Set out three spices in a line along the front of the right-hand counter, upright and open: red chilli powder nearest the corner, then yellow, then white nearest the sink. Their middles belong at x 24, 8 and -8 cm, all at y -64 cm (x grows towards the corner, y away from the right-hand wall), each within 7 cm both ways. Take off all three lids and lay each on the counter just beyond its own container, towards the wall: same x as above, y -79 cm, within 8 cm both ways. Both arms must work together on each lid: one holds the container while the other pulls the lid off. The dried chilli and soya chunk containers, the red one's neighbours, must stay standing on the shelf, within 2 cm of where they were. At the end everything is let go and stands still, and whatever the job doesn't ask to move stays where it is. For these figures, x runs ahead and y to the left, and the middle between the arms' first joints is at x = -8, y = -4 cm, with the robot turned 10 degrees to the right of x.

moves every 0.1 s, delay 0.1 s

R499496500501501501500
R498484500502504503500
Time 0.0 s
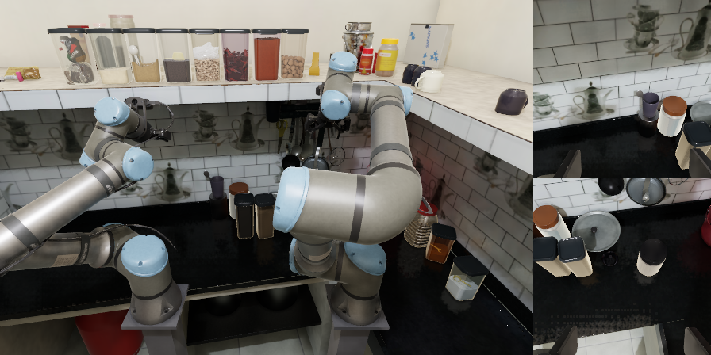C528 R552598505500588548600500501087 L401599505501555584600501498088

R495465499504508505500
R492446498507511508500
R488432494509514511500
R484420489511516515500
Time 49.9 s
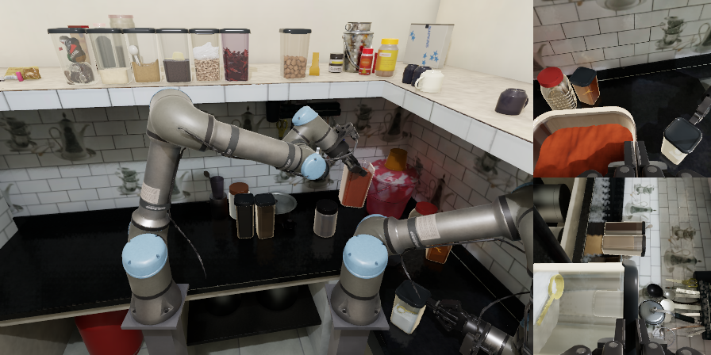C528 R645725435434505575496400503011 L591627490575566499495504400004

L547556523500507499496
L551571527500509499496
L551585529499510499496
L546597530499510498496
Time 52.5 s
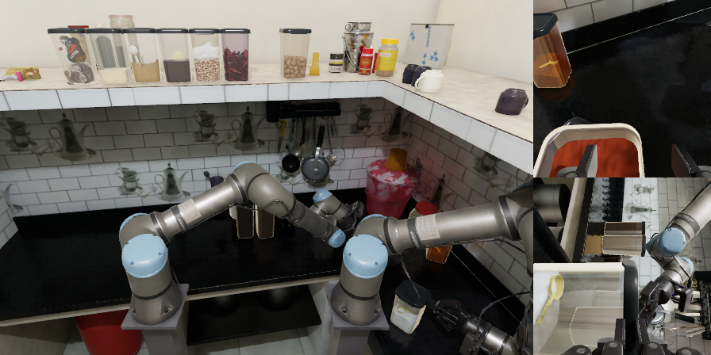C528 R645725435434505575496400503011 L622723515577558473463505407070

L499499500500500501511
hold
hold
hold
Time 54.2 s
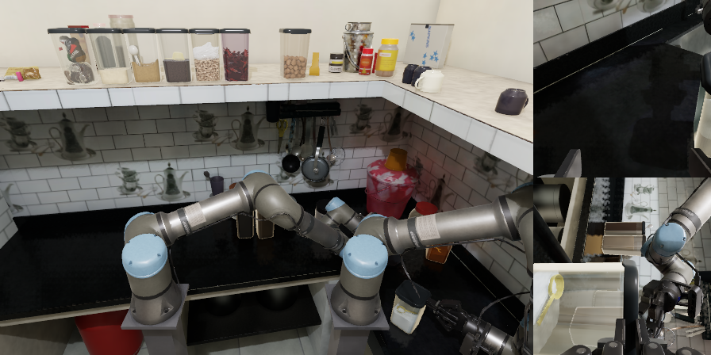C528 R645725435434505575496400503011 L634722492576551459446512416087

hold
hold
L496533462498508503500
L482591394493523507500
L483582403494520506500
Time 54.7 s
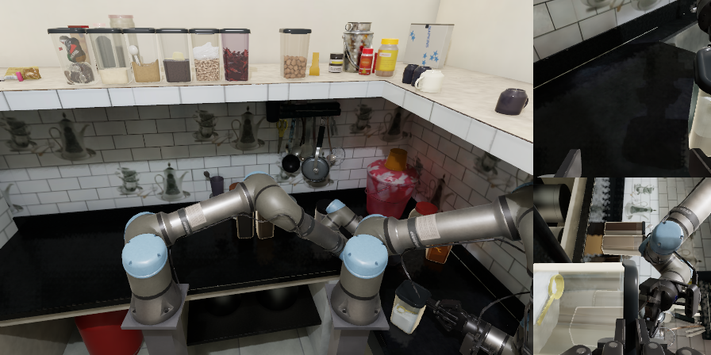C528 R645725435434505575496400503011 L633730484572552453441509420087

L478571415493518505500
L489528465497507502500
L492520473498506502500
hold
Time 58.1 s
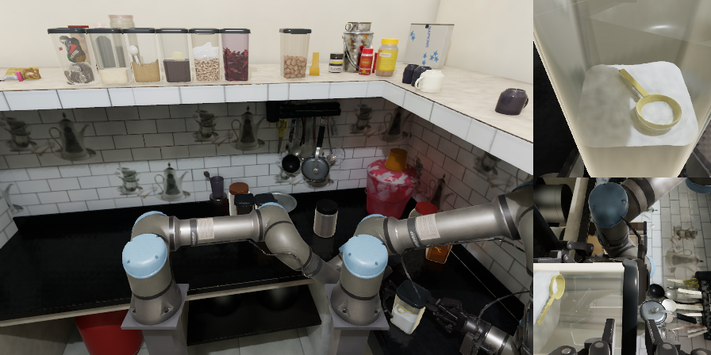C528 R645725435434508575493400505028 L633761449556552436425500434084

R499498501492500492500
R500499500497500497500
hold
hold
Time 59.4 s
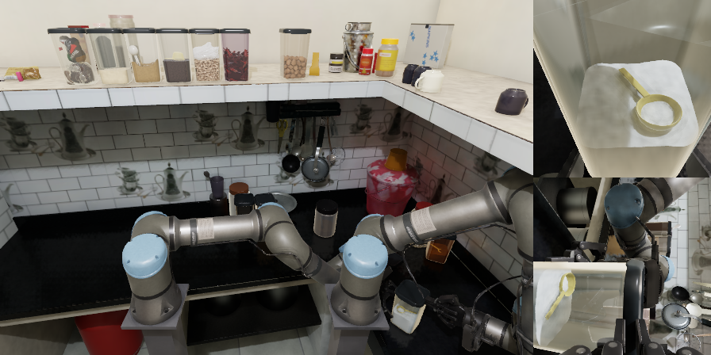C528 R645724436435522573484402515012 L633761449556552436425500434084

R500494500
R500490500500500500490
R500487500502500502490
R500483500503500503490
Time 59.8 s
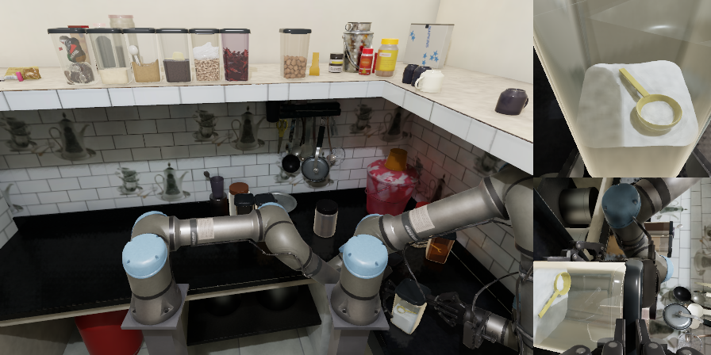C528 R644721436436523573484403516012 L633761448556552436425500434084

R501489499503500502490
R502495499
hold
hold
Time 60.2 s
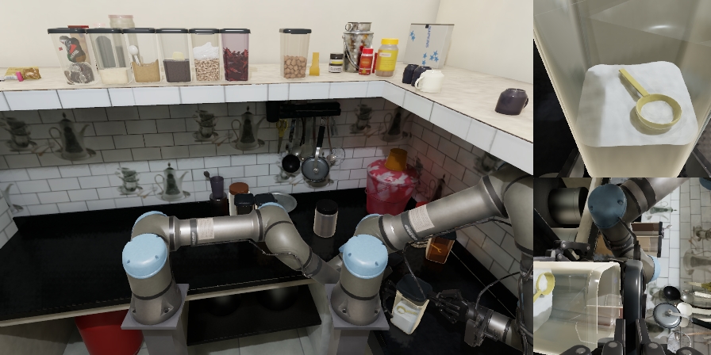C528 R645718436435519573486402513012 L633761448556552436425500434084

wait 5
R516499506498502500490
R553495519494507499490
R585488533492512499490
R579485533493511499490
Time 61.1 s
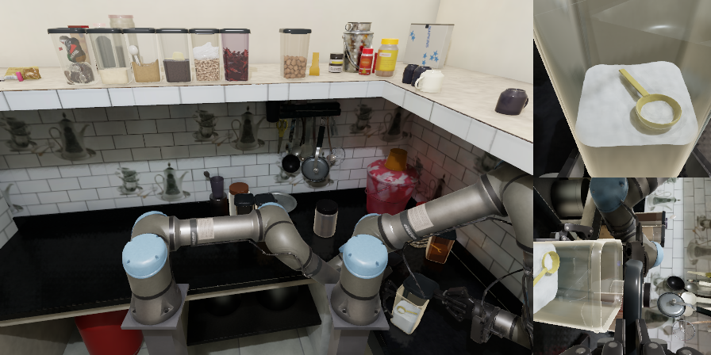C528 R656717440439522576486403518012 L633761448556552436425500434084

R542490519497506500490
R510496506
hold
hold
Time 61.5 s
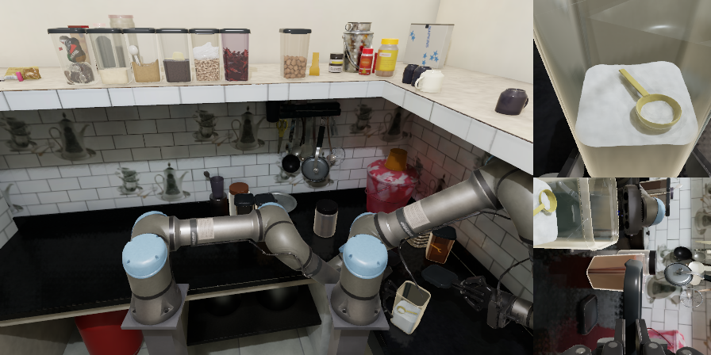C528 R671714446445526580488403523012 L633761448556552436425500434084

hold
R500503499499501499490
R502514497498503499490
R505528494496507498490
R507542491495511498490
R507550488494515497490
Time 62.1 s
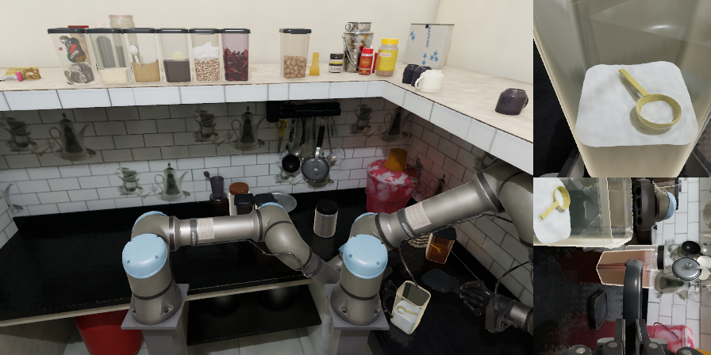C528 R673723445452531582487405528012 L633761448556552436425500434084

R507554486494517497490
R506553486494518496490
R506550486494518496490
R504545487494517496490
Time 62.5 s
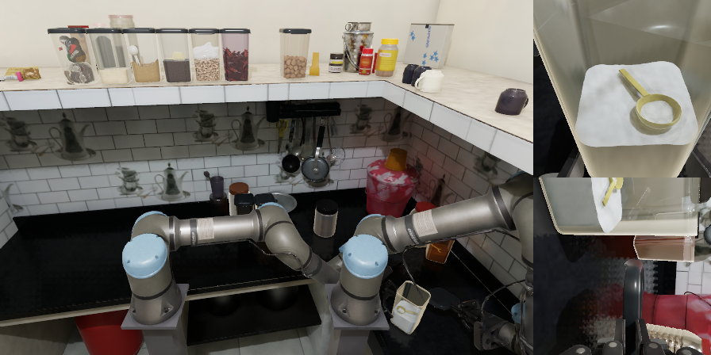C528 R675740440470538587489408537012 L633761449556552436425500434084

R503538488495516497490
R502529490496514498490
R502520492498511499490
R501512496499507499490
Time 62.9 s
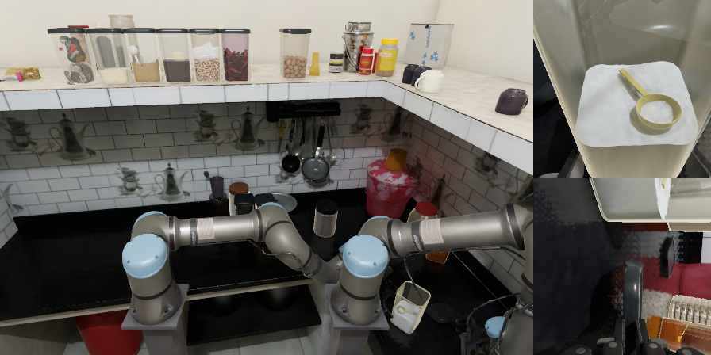C528 R677753436489545589493411544012 L633761449556552436425500434084

R500506498500503499490
hold
hold
hold
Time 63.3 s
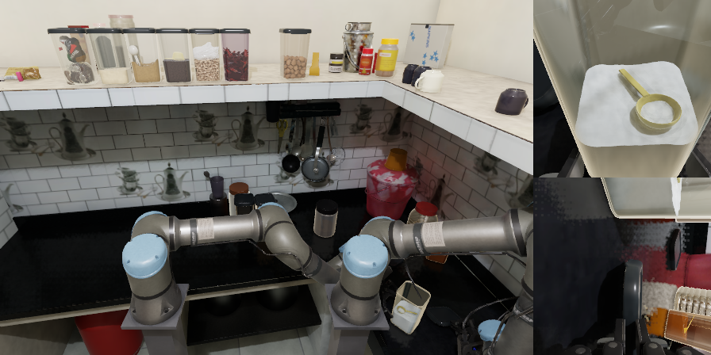C528 R677755435494545589494411545012 L633761449556552436425500434084

hold
R500500500500500501540 L500500500500500500514
R500500500500500501540
R500495498500500500540 L498496503
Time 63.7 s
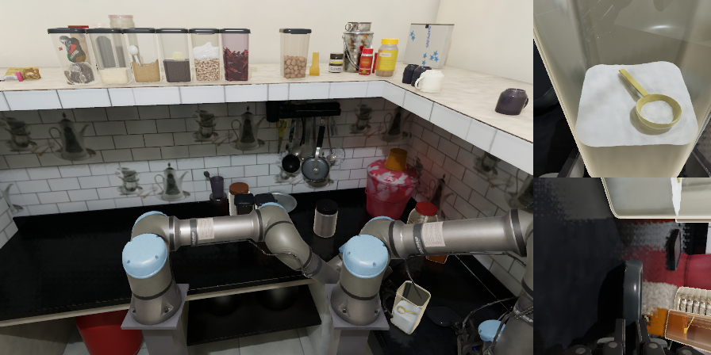C528 R677755435493545589494411545017 L633761448556552436425500434085

R500489495500500500530 L495493506
R501485493499500500517 L494488508
R501488494 L497488506
R500494497 L499493503
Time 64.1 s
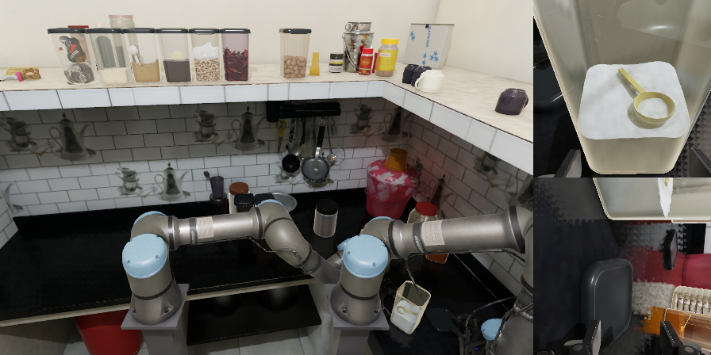C528 R677752433493545589495411545053 L631759450556552435425499434088

R500498499 L501497501
L501497501
L501497501
L501498501
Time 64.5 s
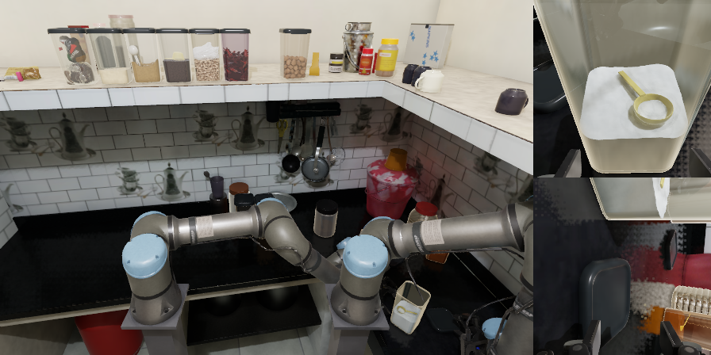C528 R677751433493546589495411545053 L631758451556552436425500434088

hold
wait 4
L498499508500497500500
L492498528501490500500
L482496554501480501500
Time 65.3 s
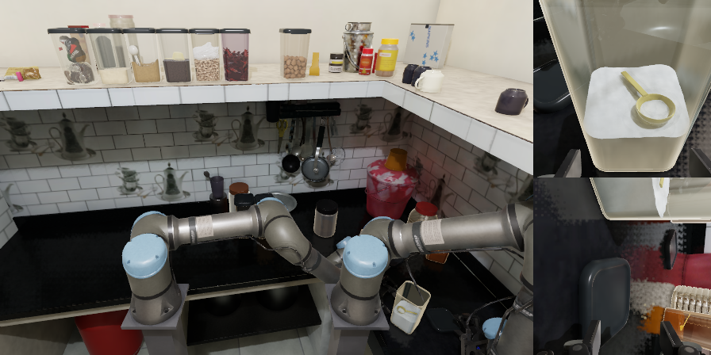C528 R677751433493546589495411546053 L631758453558552437426500432088

L473492573501473501500
L467487578500470500500
L467484569499473499500
L475488547499481499500
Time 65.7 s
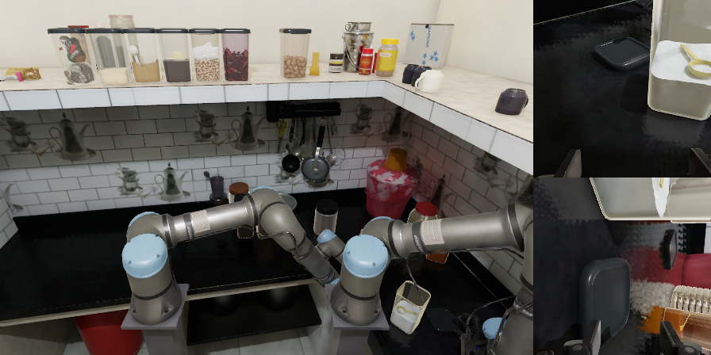C528 R677751433493546589495411546053 L619754481577552463456500410088

L488494521499492499500
L497499504
hold
L499502499
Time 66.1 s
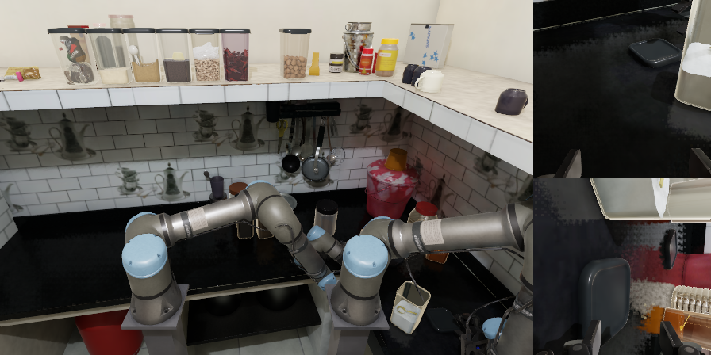C528 R677751433493546589495411546053 L616752486580551468462500407088

L499502499
L499502499
L499502500
hold
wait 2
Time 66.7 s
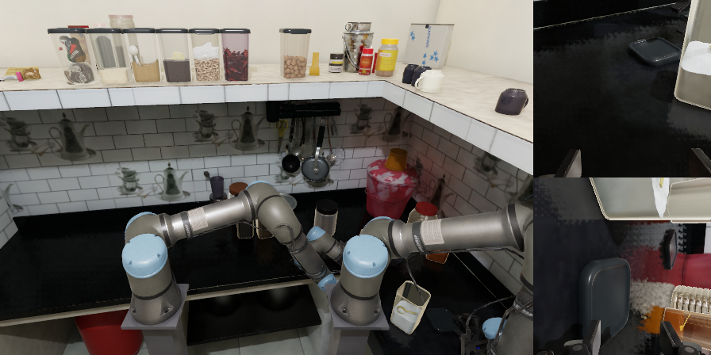C528 R677751433493546589495411545053 L616752486579551468462500407088

hold
R501498503501500499500
R503492512504500499500
R507484525508500498500
R511476538512501497500
R515469547515502496500
R518463554517503496500
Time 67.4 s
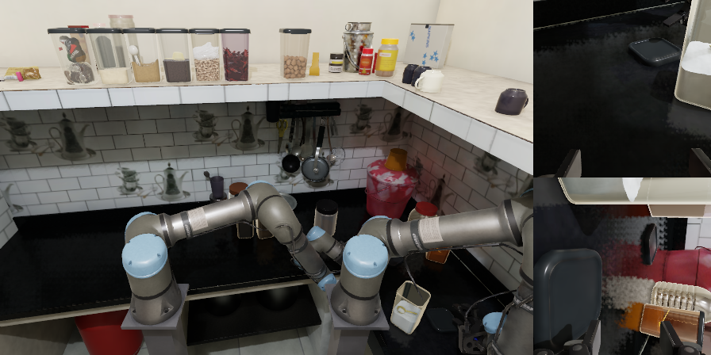C528 R680744443495535593493407535053 L616752486579551468462500407088

R520459558518505496500
R522458561518507497500
R524459561517509498500
R525463560515511500500
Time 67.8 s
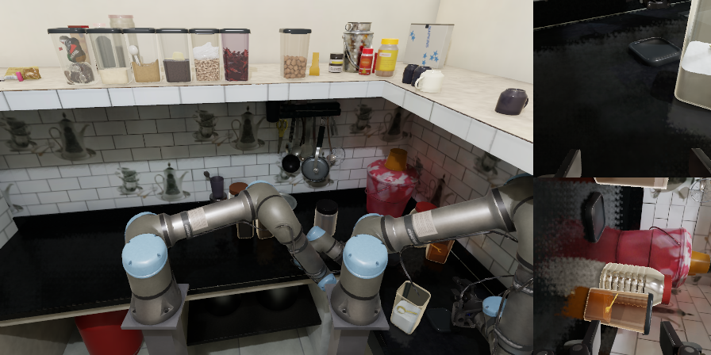C528 R687729465503513599491401513053 L616752486579551468462500407088

R525469557512513501500
R524476555508513502500
R522484551504514503500
R518492547501514504500
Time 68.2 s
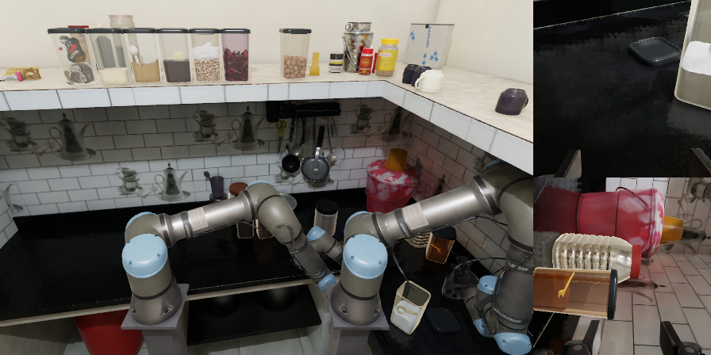C528 R696718486519499598494400500053 L616752486579551468462500407088

R515501542498513505500
R511506537495511505500
R507510532493510505500
R503512526493509504500
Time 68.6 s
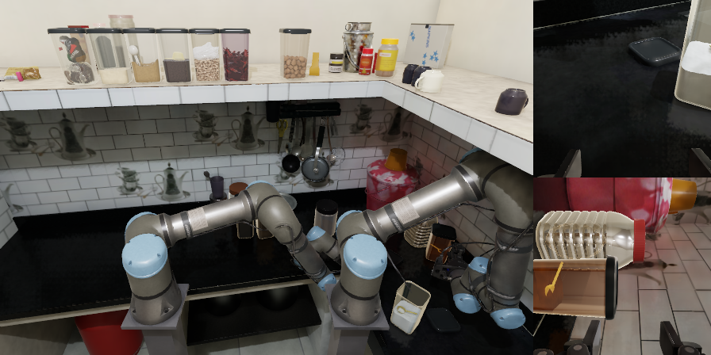C528 R700719501535504594501400504053 L616752486579551468462500407088

R501512520493507503500
R500510514494504502500
R499506509496502501500
R500503504
